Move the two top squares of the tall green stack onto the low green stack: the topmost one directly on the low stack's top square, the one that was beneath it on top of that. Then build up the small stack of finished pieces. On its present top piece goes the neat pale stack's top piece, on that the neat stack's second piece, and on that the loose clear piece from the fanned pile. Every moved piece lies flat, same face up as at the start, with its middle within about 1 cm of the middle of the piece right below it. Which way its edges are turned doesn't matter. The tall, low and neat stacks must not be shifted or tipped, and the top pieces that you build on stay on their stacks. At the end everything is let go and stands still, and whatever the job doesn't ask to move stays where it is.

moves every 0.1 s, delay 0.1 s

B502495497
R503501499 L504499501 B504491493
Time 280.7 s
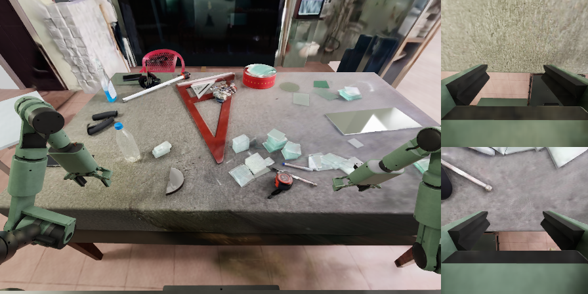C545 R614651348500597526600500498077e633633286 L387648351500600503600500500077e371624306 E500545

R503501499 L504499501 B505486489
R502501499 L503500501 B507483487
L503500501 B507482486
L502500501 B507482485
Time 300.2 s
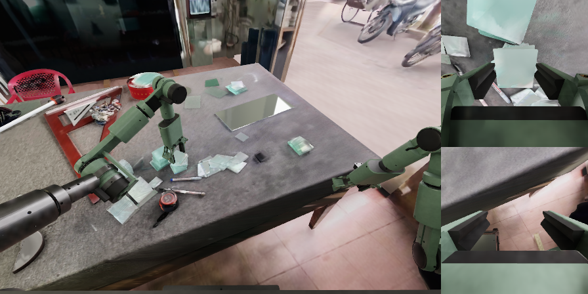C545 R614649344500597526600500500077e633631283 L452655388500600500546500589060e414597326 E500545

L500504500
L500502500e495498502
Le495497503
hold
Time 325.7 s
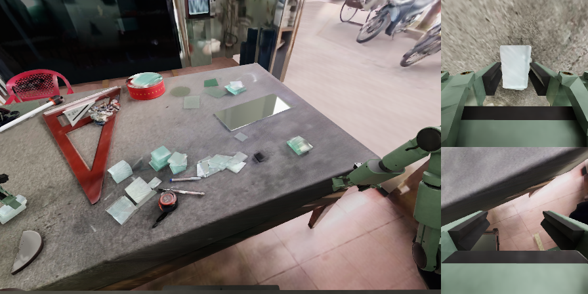C545 R614649344500597526600500499077e633631283 L305661334499600499593500464044e311587258 E500545

L500500500500500500508
hold
hold
hold
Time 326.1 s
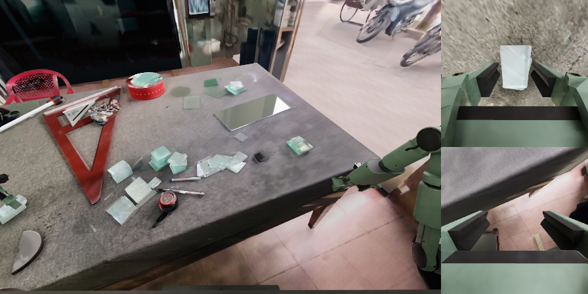C545 R614649344500597526600500499077e633631283 L305661334499600499593500464051e311587258 E500545

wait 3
L500494499
L500489500
L505480500
L512472500500501499500
L529476501500502498500
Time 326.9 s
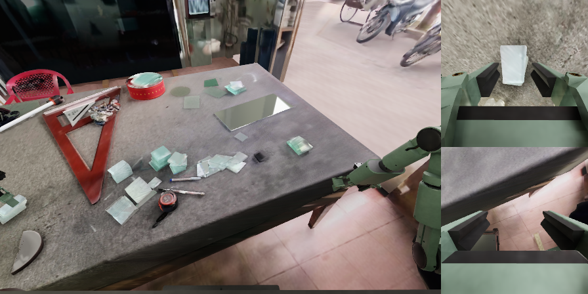C545 R614649344500597526600500499077e633631283 L306655333499600499593500464051e311586259 E500545

L544483501499502498500
L552492500499504498500
L556498501499504498500
L557500500498504498500
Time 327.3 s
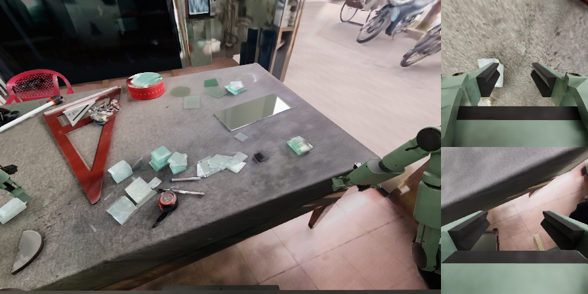C545 R614649344500597526600500500077e633631283 L328649334502600498592497461051e313588265 E500545

L557499501499505497500e518521523
L557500501499504497500e521523524
L558500502498504497500
L557499501498505497500
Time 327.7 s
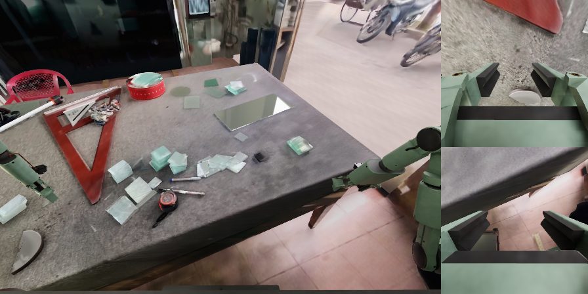C545 R614649344500597526600500499077e633631283 L353649335506600495589492456051e321596274 E500545

L557499501499504497500
L557500501499504497500
L558500501499505497500
L556499501499504497500
